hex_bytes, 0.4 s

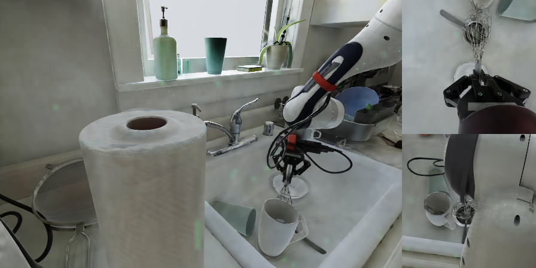R 333 466 652, -7 99 -15, -92 0 40, 19. Camera 362, 1 40 92, 100 -1 0

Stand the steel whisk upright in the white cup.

800800800800800800FFF
